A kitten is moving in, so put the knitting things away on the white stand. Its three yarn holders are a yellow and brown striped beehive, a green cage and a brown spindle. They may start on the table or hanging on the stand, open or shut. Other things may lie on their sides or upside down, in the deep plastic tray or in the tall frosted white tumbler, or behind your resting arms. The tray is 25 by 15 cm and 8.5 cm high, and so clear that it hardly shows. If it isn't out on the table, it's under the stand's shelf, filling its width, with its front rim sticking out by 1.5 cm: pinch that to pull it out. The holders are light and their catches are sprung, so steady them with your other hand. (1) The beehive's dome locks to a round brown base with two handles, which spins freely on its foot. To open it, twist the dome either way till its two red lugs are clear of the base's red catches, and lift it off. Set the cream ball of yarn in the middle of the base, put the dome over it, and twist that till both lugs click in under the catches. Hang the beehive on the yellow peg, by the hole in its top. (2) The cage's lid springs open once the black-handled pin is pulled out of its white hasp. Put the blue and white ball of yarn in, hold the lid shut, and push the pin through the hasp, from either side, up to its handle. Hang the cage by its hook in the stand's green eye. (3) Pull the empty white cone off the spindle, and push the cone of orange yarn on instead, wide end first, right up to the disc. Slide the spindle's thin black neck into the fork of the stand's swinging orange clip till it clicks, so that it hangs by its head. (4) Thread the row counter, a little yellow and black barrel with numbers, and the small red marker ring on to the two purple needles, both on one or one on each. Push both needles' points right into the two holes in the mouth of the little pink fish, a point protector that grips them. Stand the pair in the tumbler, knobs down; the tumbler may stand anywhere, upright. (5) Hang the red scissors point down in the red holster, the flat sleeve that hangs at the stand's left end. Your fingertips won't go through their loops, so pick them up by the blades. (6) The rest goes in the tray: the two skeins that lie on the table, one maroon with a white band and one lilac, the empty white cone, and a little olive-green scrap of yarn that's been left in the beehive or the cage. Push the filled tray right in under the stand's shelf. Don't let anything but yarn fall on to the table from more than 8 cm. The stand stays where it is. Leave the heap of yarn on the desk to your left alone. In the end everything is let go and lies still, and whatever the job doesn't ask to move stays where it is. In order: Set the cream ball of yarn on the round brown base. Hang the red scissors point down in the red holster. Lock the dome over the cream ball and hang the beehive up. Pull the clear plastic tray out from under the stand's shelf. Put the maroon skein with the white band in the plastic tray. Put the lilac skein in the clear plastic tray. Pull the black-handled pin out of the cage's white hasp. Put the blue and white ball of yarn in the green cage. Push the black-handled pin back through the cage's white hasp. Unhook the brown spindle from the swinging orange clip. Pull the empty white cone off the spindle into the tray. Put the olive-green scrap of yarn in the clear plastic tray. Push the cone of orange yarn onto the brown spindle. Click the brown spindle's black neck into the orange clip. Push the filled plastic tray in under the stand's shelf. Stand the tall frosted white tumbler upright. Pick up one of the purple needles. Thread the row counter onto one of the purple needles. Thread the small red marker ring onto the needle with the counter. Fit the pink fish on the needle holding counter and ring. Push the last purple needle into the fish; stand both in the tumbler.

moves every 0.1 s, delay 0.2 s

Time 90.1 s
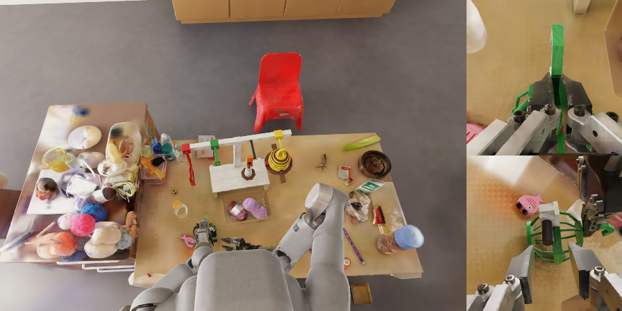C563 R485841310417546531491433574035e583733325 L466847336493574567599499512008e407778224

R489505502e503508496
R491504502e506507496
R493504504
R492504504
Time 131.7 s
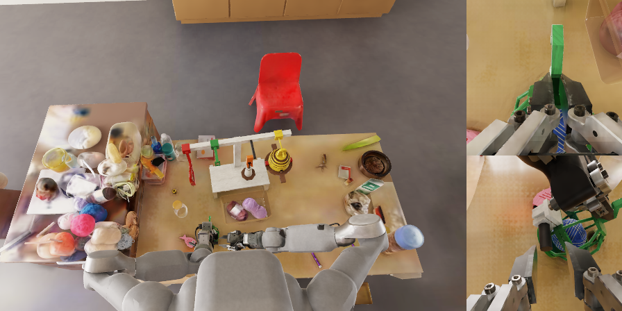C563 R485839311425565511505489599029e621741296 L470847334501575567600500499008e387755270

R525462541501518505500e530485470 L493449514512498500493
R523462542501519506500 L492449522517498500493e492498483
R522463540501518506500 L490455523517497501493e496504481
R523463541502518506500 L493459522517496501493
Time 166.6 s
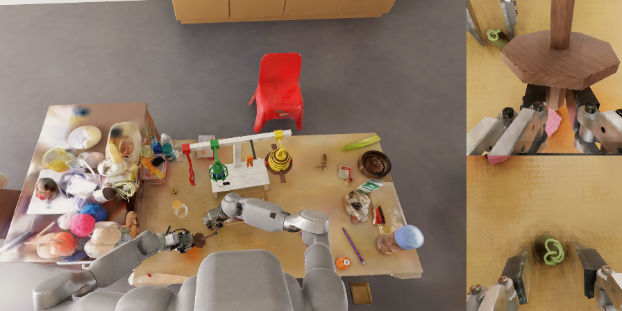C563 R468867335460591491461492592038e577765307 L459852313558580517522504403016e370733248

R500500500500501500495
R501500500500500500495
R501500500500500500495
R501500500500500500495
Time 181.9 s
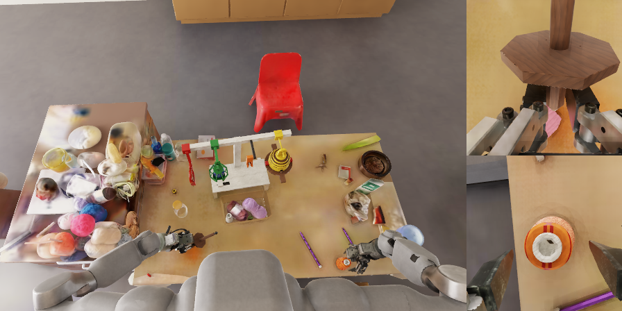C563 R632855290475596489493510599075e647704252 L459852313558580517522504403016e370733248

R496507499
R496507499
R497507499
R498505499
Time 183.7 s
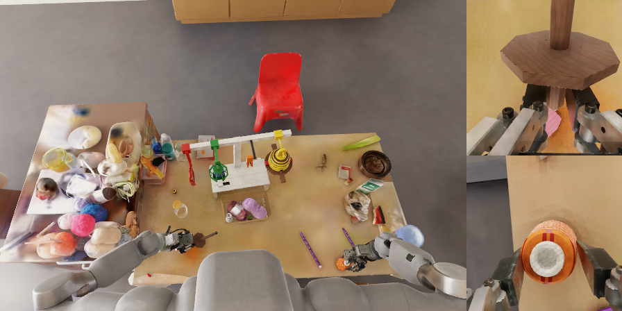C563 R631859289475596488492510599052e647707253 L459852313558580517522504403016e370733248

R499500501500500500460
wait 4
R489482502500501502490
R480464503499502503490
R473468508500503504490
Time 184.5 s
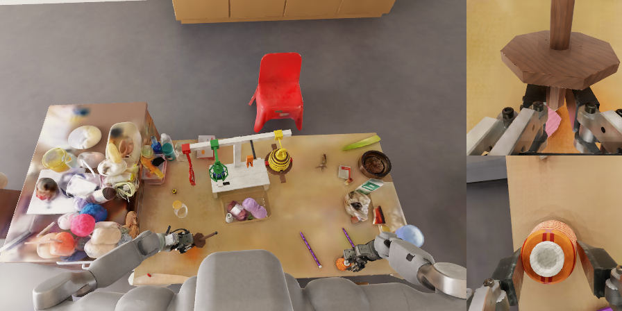C563 R629857288474596487493511599052e647705252 L459852313558580517522504403016e370733248

R468481509501503505490
R465487506499502506490
R480491504499501503490
R480491506500501503490
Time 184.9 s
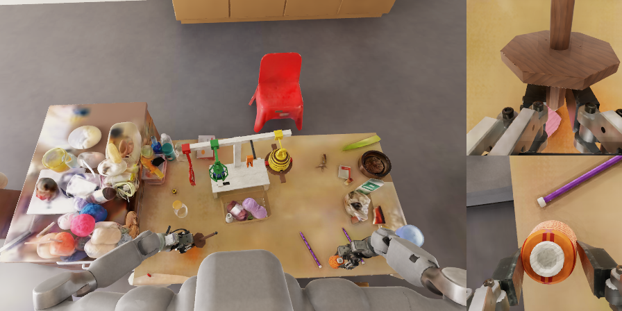C563 R616847290467593487496513599052e647702249 L459852313558580517522504403016e370733248

R471490505500502505490
R465488507500503506490
R478492505500502503490
R477492505499501503490
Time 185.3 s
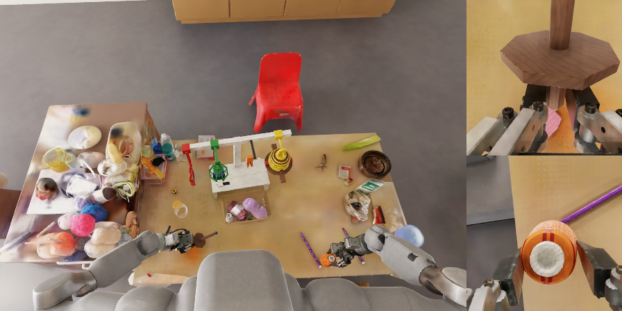C563 R606844292461591487499513599052e647702249 L459852313558580517522504403016e370733248

R471489505499502505490
R464488507500502506490
R478492505500502503490
R477492505500502504490
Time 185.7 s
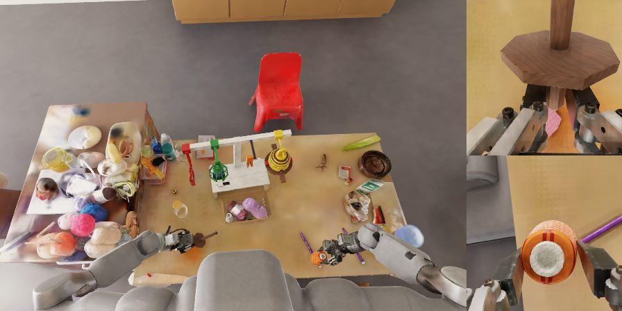C563 R594840294455588487501515599052e647703250 L459852313558580517522504403016e370733248

R471490506499502505490
R465488507499502506490
R477491506500501504490
R478492505500501503490
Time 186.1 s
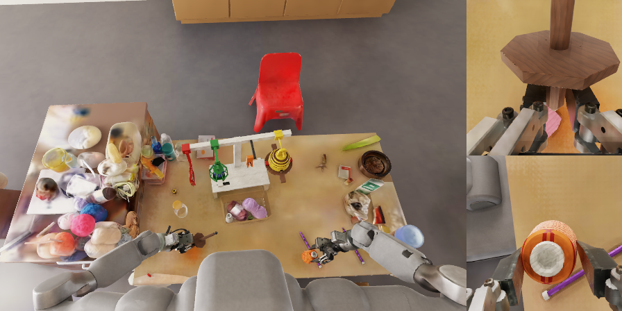C563 R583837296449585487503517599052e647704251 L459852313558580517522504403016e370733248

R471490506499503504490
R463488507500503506490
R477492505500501504490
R478492504500501504490
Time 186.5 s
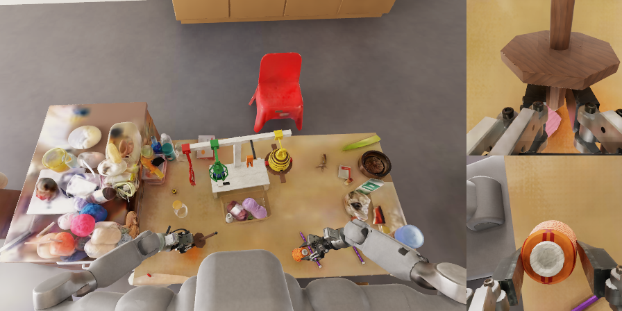C563 R572834298444582488505518598052e647706253 L459852313558580517522504403016e370733248

R471490506500503504490
R464488506499502505490
R476491504499501504490
R478492506500502504490
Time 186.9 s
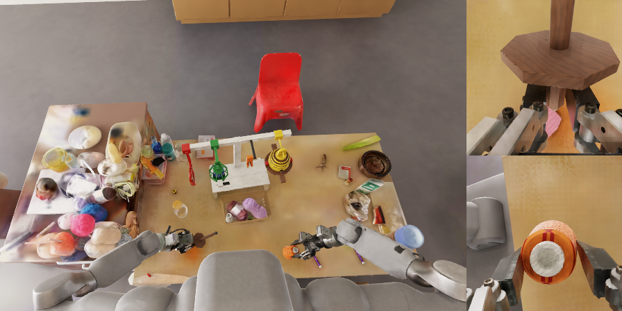C563 R561830299439578488507520598052e646708255 L459852313558580517522504403016e370733248

R472490506500503505490
R464488506499502506490
R477492504500501503490e499512501
R477492505500501503490e499512499
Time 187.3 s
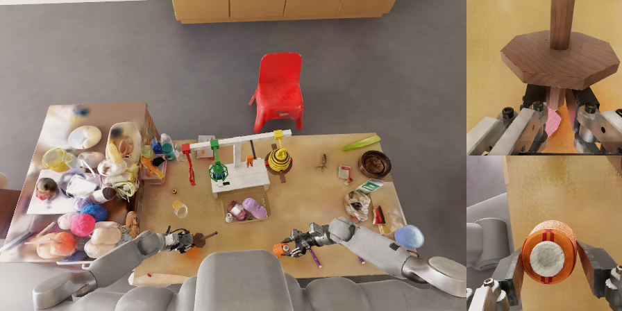C563 R550827301434574489509522597052e646711257 L459852313558580517522504403016e370733248

R471491503499503505490
R464488504499503506490
R478492502499501504490
R477492504500501504490
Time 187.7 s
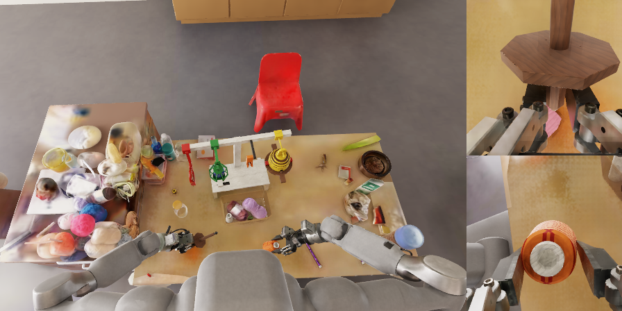C563 R539823303429570491511524597052e645716259 L459852313558580517522504403016e370733248

R471490507499503505490
R464487506499503506490
R477492504500501503490
R477492504500501503490
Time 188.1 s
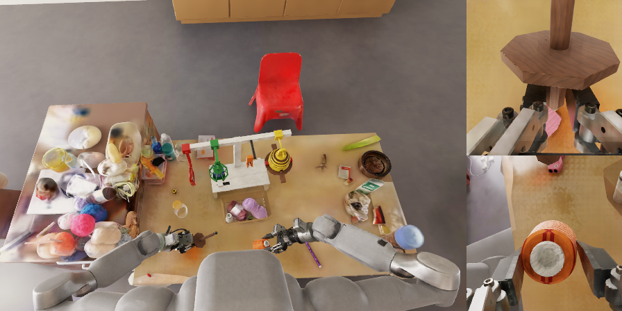C563 R527820305425565492513526596052e644721262 L459852313558580517522504403016e370733248

R471490507500503505490
R465487506499503506490
R478492503499501504490e495516502
R477491503500501504490e495518501
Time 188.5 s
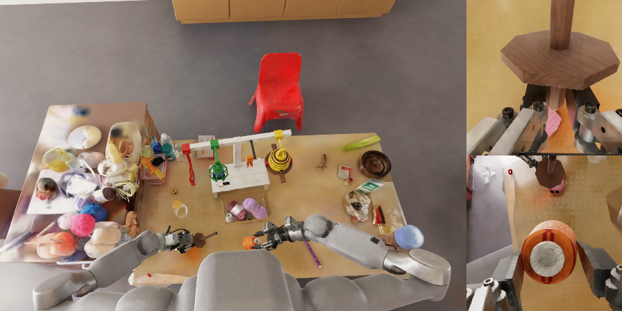C563 R516816307421561494514528595052e642726265 L459852313558580517522504403016e370733248

R471491505499503505490
R466488504499503506490
R477492503499502504490
R482493503499501503490
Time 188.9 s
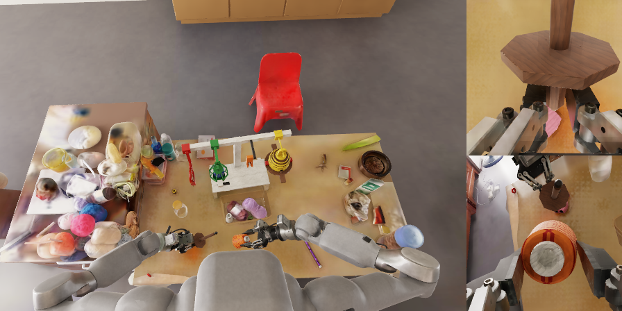C563 R505813309417556495515530594052e639733267 L459852313558580517522504403016e370733248

R483495504500501502490
R484495505500502502490
R487494504500502502490
R489495503500501502490
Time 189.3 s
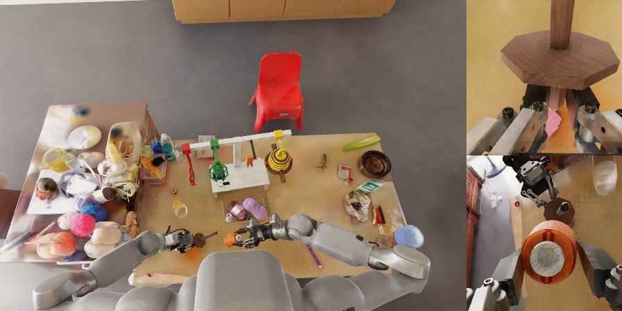C563 R498811309415553496515532594052e637738270 L459852313558580517522504403016e370733248

R491496502
R494498503500501502490
R495498504e498507497
R496499504
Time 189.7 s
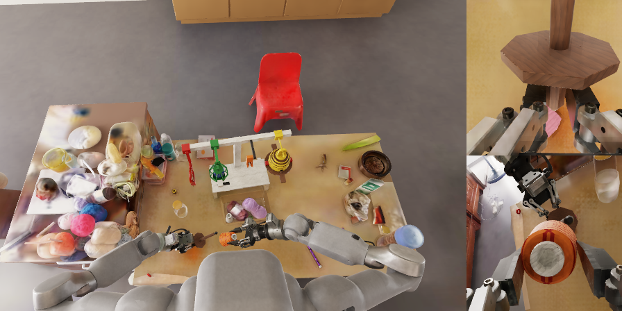C563 R494809310414550497515532593052e635741271 L459852313558580517522504403016e370733248

R495498503
R496498503500501501490
R497499503
R499500502
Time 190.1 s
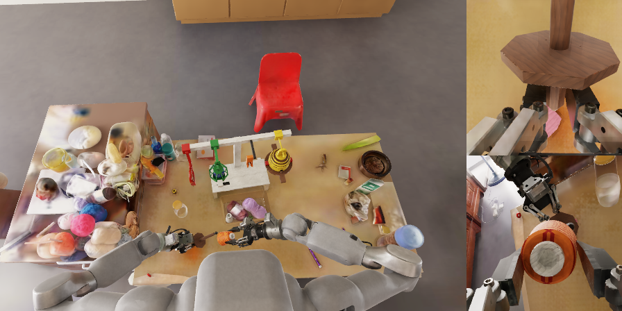C563 R492809310413550497515533593052e634743271 L459852313558580517522504403016e370733248

R501500502
R501500502
R501500502
R501500502
R501500502
R501500502
R501500502
R501500502
R501500502
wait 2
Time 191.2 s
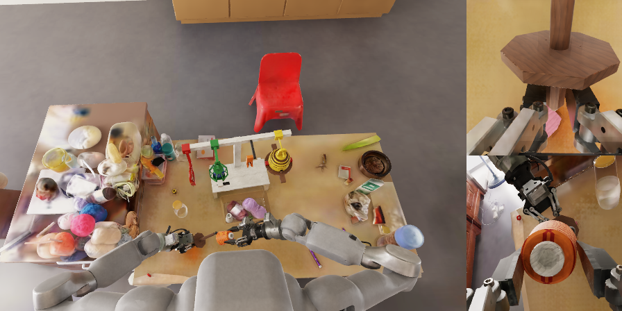C563 R491808311413549497516533593052e634743272 L459852313558580517522504403016e370733248

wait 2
R498500507499499500490
R495501513497497500490
R491500518497497500490
R490500519497497500490
R490502512498498500490
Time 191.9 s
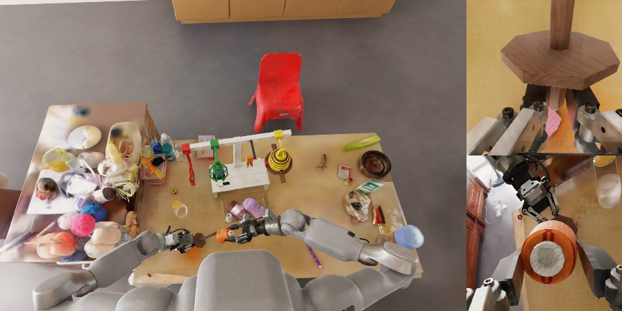C563 R490809315413549493513536592052e632745274 L459852313558580517522504403016e370733248

R491506507
R491508500
R491509497
R488511495
